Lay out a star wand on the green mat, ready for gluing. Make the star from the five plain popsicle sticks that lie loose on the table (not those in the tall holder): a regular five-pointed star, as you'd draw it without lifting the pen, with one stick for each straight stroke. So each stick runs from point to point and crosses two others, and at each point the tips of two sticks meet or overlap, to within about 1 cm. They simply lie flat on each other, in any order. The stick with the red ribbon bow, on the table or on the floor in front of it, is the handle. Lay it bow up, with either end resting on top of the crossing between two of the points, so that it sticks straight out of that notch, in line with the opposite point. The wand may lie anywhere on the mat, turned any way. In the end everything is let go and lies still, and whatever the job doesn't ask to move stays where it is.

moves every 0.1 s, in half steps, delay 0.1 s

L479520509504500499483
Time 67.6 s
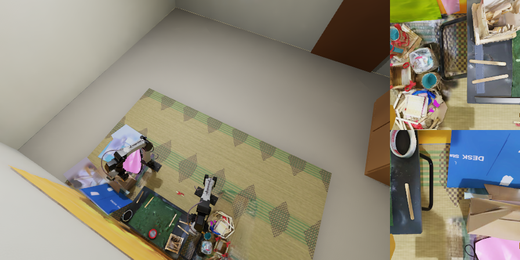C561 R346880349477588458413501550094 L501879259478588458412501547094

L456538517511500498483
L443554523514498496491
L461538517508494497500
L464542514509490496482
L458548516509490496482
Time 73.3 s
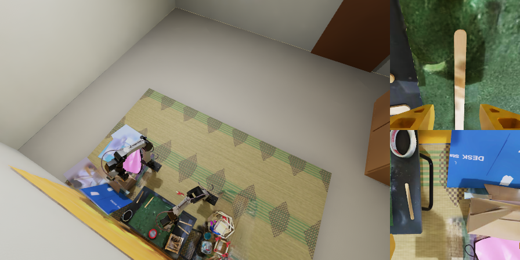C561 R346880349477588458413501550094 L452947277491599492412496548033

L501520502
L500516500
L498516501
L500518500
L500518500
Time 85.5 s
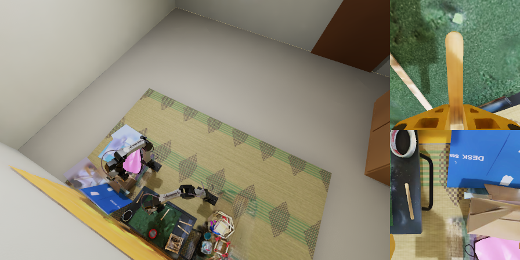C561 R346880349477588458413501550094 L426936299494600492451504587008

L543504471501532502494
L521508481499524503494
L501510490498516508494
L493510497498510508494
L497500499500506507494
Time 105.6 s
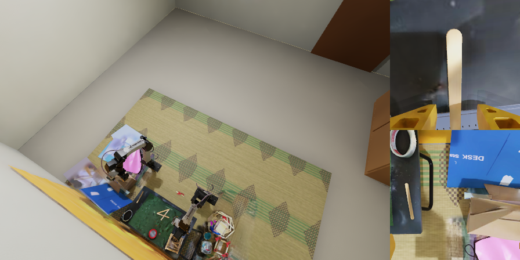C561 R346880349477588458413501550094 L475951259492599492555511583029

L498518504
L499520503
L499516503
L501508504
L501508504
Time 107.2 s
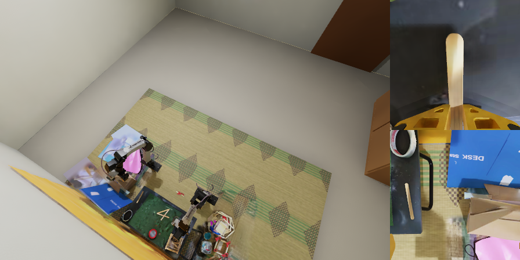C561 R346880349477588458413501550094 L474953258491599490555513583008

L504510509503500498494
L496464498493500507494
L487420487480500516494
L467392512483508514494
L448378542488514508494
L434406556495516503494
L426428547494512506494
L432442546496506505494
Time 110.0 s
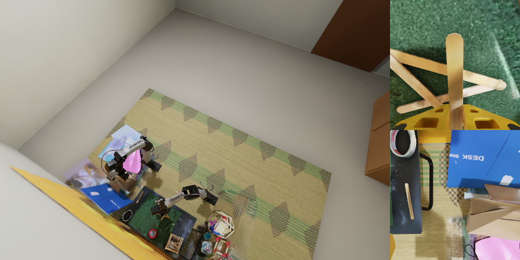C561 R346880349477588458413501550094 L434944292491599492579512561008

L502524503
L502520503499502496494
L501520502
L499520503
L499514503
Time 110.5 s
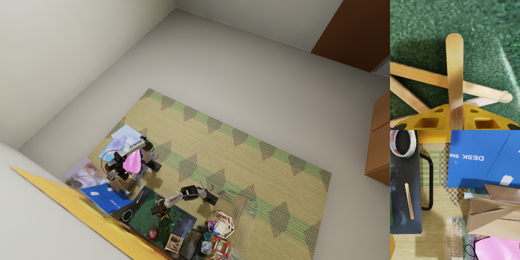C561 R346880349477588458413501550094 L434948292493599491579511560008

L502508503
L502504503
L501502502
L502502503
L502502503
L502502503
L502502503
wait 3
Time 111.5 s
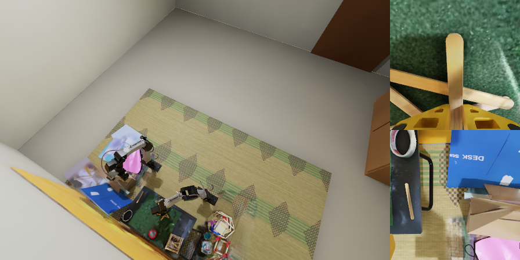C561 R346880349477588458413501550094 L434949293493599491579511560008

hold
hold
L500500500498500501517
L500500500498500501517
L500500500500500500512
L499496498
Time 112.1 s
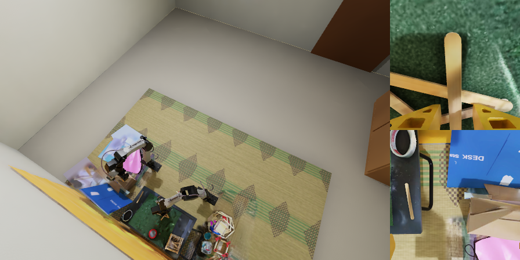C561 R346880349477588458413501550094 L435950293493599491580511560023

L499496498
L499496498
R515522490506498498483 L492466496497500509500
R529542478509496496483 L486438493495500518500
R540560471513496494492 L480408492491500526500
R542566472516500494482 L488396489492488524500
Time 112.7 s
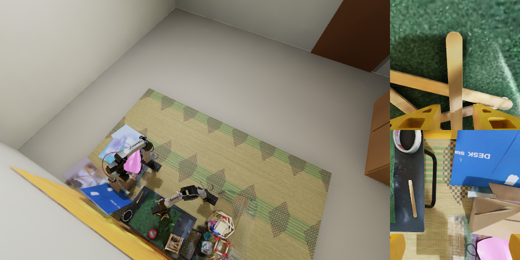C561 R351885345482590461411502545078 L434946293490599490579514559023

R541566475517502496482 L497400488494476521500
R535564477517504496492 L503414486497468517500
R534566475517504496483 L506414479495462518500
R534572472518504495483 L509408474496460519500
R535572474518504495491 L511408473494460521500
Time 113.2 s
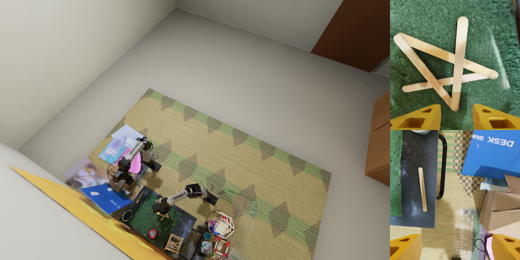C561 R360898339486594469409501541044 L437936293488599488570517569023

R534574475518504495489 L515410468496456522500
R534574472519502497489 L523414466497454521500
R534572475519502497495 L523418466497456521500
R534574475519502497500 L525420466496456522505
R532576476517502496500 L528420467496456522505
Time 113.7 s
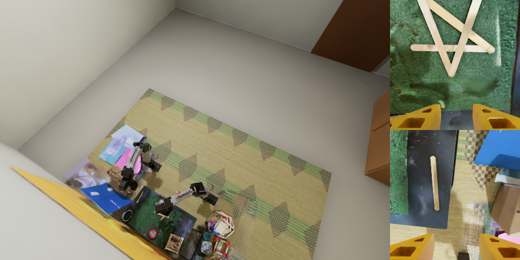C561 R368911332491597479408500538033 L443926290486598484551521583025

R532576476517502496500 L529424468496458519500
R530580480519500497500 L534426468496456519500
R528584481519500497500 L535428467496456519500
R523582484519500497500 L535428467496458519500
R513586491514502500500 L540424466496454522500
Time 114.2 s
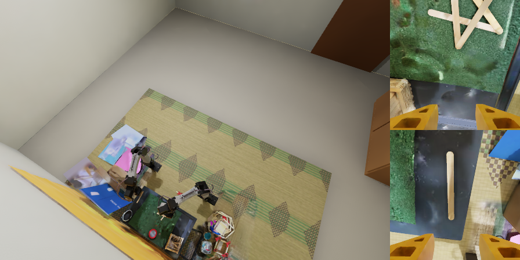C561 R375926327495599489407499536033 L451918285485597481529523593027

R506590494511506505500 L543422464496452522500
R502574503509506506500 L535428469496458522500
R499546510509504506500 L540426466494456523500
R498522508505504504500 L549424465497452524500
R498512504 L558418461495446525505
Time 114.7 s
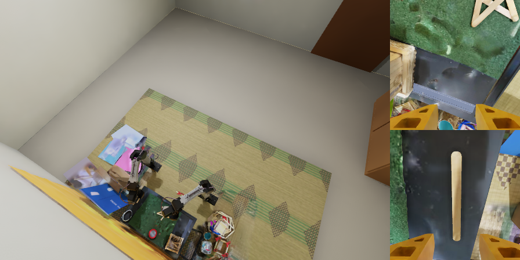C561 R376937325494599492407498537033 L460911281485596477503523597027

R499512506 L560414460495444528505
R499512506 L559416463496444529500
R497512507 L561420462496444529500
R499512506 L562422463496444529500
R499512506 L563422468497446531500
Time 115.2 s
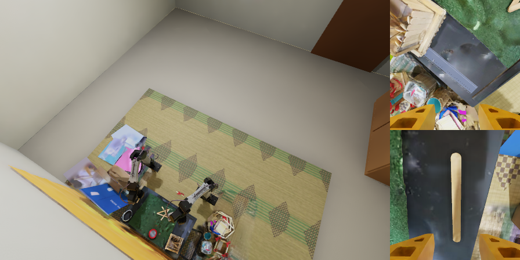C561 R376937325494599491407498537033 L473901273484594470468523592032

R497512507 L562422470497446531500
R499512506 L562422470497448531500
R499512506 L562424470497448531500
R499512506 L562426470498448533500
R499512506 L558430475495452532500
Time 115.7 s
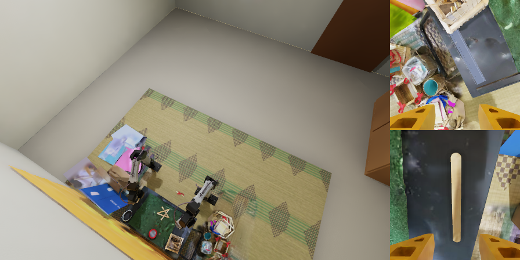C561 R376937325494599491407498538033 L487891265484592466436516575032

R499512506 L550434481496460529500
R499510506 L540440488495466525500
R499508506 L523450494494478521500
R499504503 L518456495493482519500
L518460495495482518500
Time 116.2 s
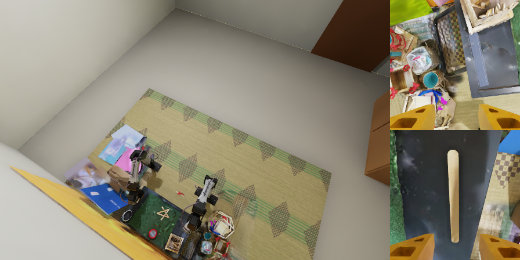C561 R375938326493600493408496538033 L495886261481591463421509560032

L521458496494482516500
L518458495494484516500
L517462496494484513500
L515464497494486513500
L514466496494486513500
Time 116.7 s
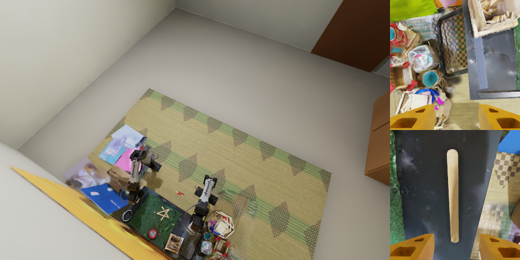C561 R375938326493599493408496538033 L499883260480590461415505553032

L516466494496486512500
L511468498495490511500
L504472499494492509500
L503476501496494508500
L503476501496496508500
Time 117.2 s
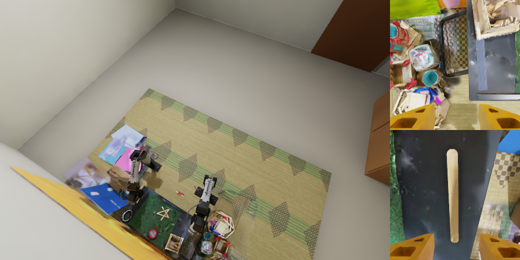C561 R375938326493600493408496538033 L500882259480589460413503549032

L503476501494496506500
L503476501494496506500
L503476501494496506500
L503476501494496506500
L503476501494496506500
L503476501494496506500
L503476501494496506500
L503482501496496505500
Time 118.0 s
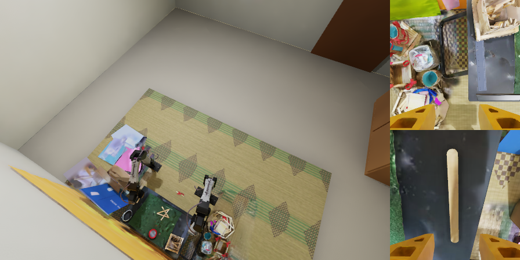C561 R375939326493600493408496538033 L501880259479589459413502549032

L501488502
L499492503
L501492502
L501494502
L501494502
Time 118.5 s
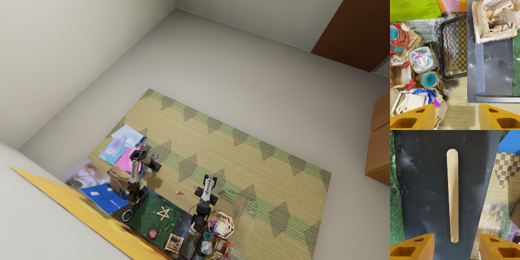C561 R375939326493600493408496538033 L501879259478588458412501548032

L501496502
L501496502
L501496502
L501496502
L501496502
L501496502
L501496502
L501496502
R501520497 L501496502
R498536494501500502500 L501496502
R500534500 L501496502
R501532502 L501496502
R499526498
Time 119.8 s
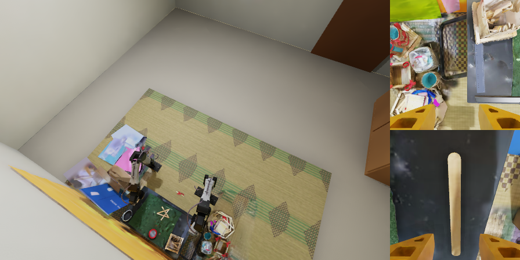C561 R375944325492599493408495538033 L501879259478588458412501548032

R498528497
R498524501501500502500
R498520501
R498516501
R497518499
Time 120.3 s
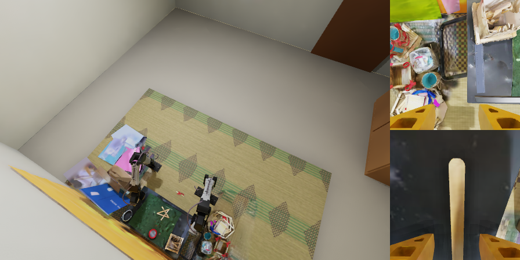C561 R375949325492599493408495538033 L501879259478588458412501548032

R497518499
R498516501
R498512501
R498512501
R498512501
R498512501
R498512501
R498512501
R498512501
R498512501
R498512501503500501468
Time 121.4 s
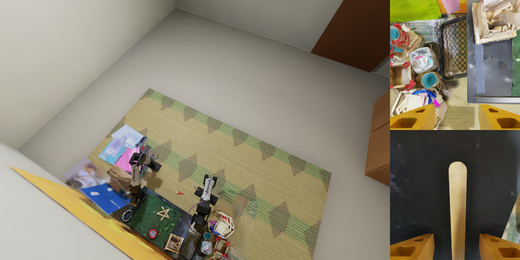C561 R375950324492599493408495538033 L501879259478588458412501548032

R498512501503500501468
R499512506503500501490
R497512507503500501494
R497512509504500499494
R497512509504500499494
R495468496489500502494
R493426483474500505494
R520398469478492503494
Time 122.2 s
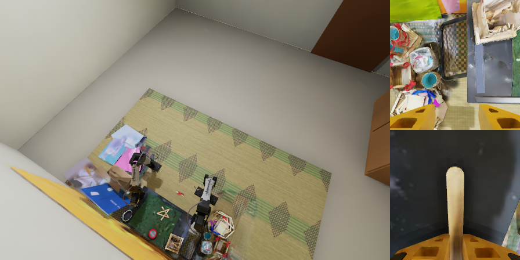C561 R375949323491599490408496538007 L501879259478588458412501548032

R549380458482484502494
R567402446491480501494
R570422439490482499494
R563442443493486500494
R564462448500488500494
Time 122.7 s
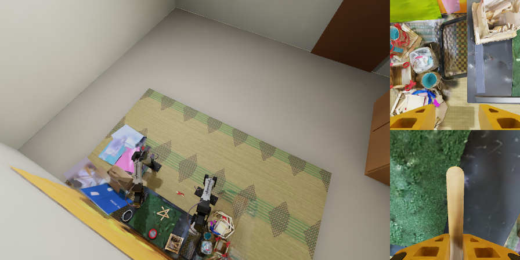C561 R388933315492598484403497525007 L501879259478588458412501548032

R566466448500488500494
R567466446499488498494
R567468446499486498494
R569470444499486498494
R570474446499486498494
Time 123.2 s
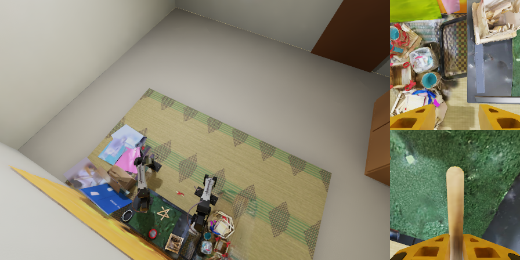C561 R404929305494599488401496513007 L501879259478588458412501548032

R570478446499486498494
R571480445499486498494
R570482446499486498494
R570494446499486496494
R565504449499486496494
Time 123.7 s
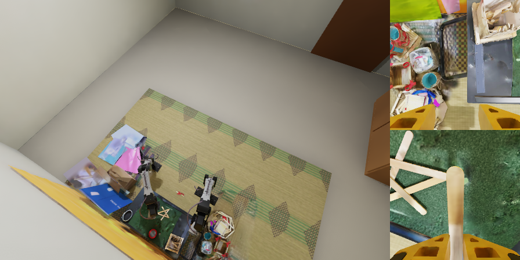C561 R419928295495599489400495502007 L501879259478588458412501548032

R555512456499486496494
R542508469502488496494
R527510482501492497494
R516514487501496497494
R512516492
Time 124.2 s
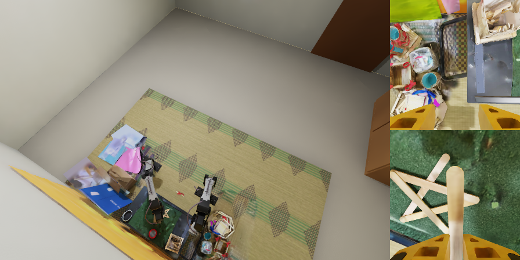C561 R425932291494599491400494498007 L501879259478588458412501548032

R510520493502498499494
R508518494
R506520498501498502494
R503520498
R503520501504500502494
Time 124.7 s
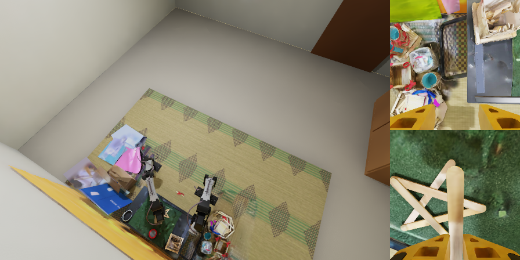C561 R426936290494599491400494497007 L501879259478588458412501548032

R501518502
R500512500
R499504498
hold
hold
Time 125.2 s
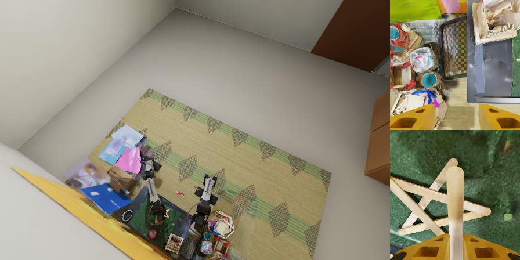C561 R426938290494600493400494497007 L501879259478588458412501548032

R500488507
R502474513497502499494
R503496512498502501494
R503510508498502504494
R503510501
R499500498
R497502499
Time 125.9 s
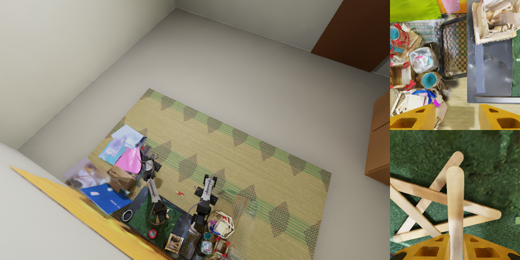C561 R427944292492599494400491498007 L501879259478588458412501548032

R499500496496502501494
R499502498
R501504497498502501494
R500508500
R500510500
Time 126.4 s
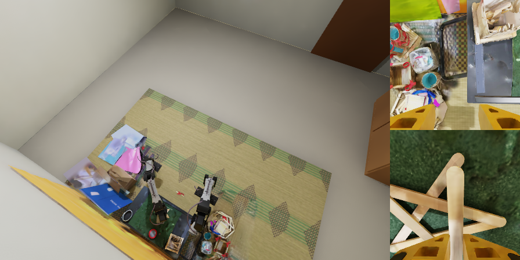C561 R427946291491599493400491498007 L501879259478588458412501548032

R500516500499502503494
R499518503
R499512503
R498510504
R498506501
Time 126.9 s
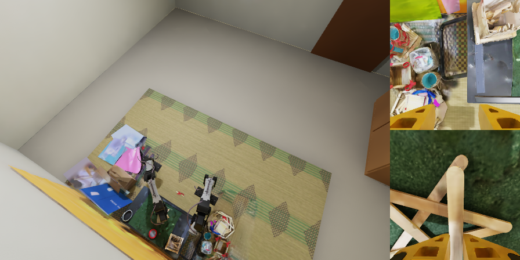C561 R427948291491599493400491499007 L501879259478588458412501548032

R498506501
R498506501
R498504501
R498504501
R498504501
R498506501
R498506501
R498504501
R498504501
R498504501
R498506501
R498504501
R498504501
R498506501
R498504501
R498504501
R498504501
R498506501
R498506501
R498504501
R498504501
R498506501
R498506501
R497508499
R497508499503500501517
R498508501503500501517
R497506499501500502512
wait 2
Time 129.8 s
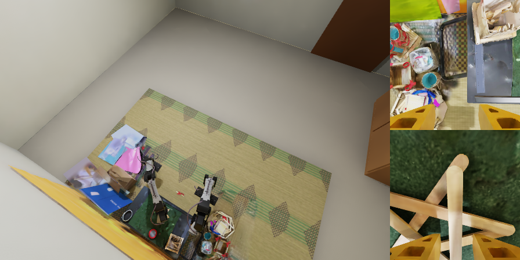C561 R427949291490599493400490499023 L501879259478588458412501548032

hold
R500456493491500497500
R503412486481500493500
R521392517486484493500
R538374547487470492500
R551392565492462491507
R554430577497460492507
R545466578503462493500
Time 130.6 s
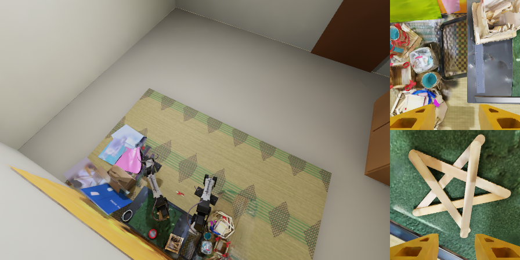C561 R433935299493599488401491485029 L501879259478588458412501548032

R542486580506462494500
R546486575502462492500
R546480573501464490500
R546486573501464490506
R545494571502464489506
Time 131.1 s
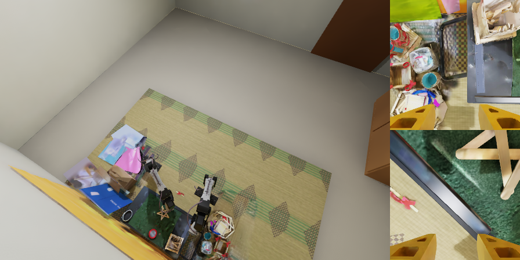C561 R442940317494600493408492461034 L501879259478588458412501548032

R544500569503466491500
R542508566503464491500
R541514564502464489500
R537516562505464489500
R535524559505464489500
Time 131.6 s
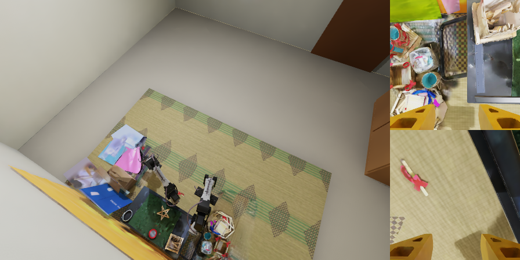C561 R448948329495600496417493444035 L501879259478588458412501548032

R536530553505464489500
R534532552505464489500
R530542545508464490500
R525554541509464492500
R520564537511464495500
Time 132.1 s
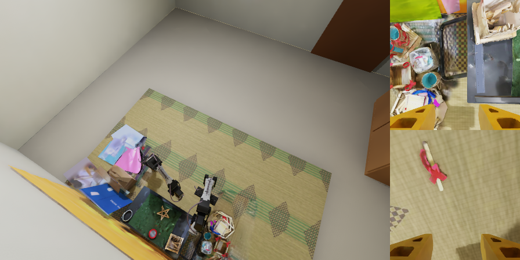C561 R453958337499600496430497428035 L501879259478588458412501547032

R512578535513462498500
R508580530515462497500
R507572524512466497500
R506552520511472495500
R507540517508480497500
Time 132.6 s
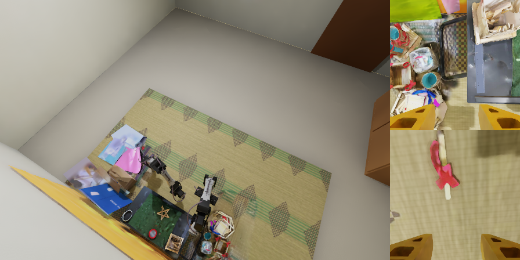C561 R454974341498600502445500417035 L501879259478588458412501547032

R507534514505488497500
R504532514505492497500
R501530516504494499500
R502524513
R502520511
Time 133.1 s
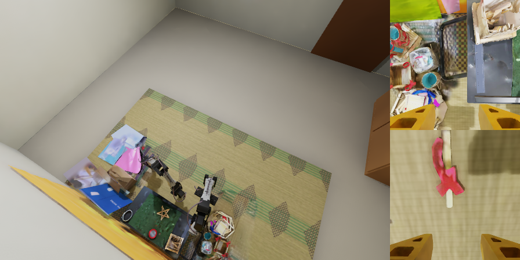C561 R455980342498600502448501415035 L501879259478588458412501547032

R501518509
R501518509503498498500
R499520510
R499514510
R499508510
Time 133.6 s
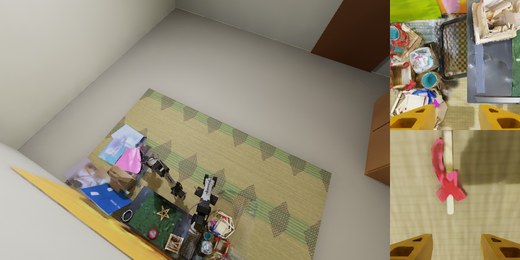C561 R455984342498600502448500414035 L501879259478588458412501547032

R503504508
R503502508
R502502506
R502502506
R503502505
R502502506
R503500505
R503500505
R503500505
R503500505
R503500505
R503500505
R503500505
R502500503
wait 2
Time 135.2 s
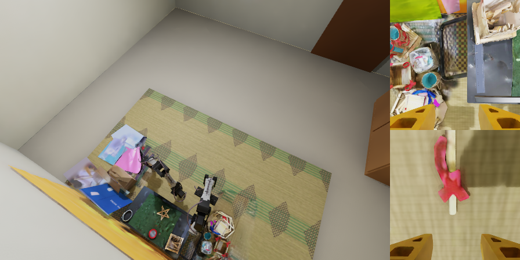C561 R455984343499600503449502414035 L501879259478588458412501547032

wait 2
R496526505498500501500
R497548509
R492548513
R488544515502500506500
R494534506
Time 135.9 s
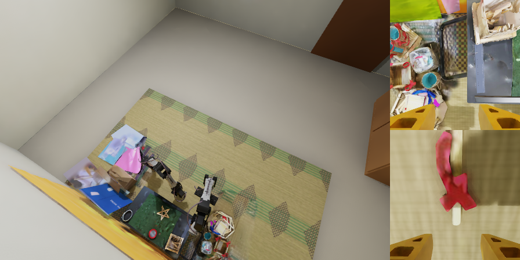C561 R454991345498600503450502414035 L501879259478588458412501547032

R498532501
R495530503
R495524503
R496520501
R497518499
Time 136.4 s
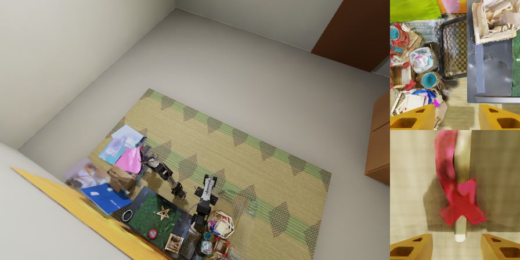C561 R454997346498600503450502413035 L501879259478588458412501547032

R496518498
R498518497
R498514497
R499510496
R499510496
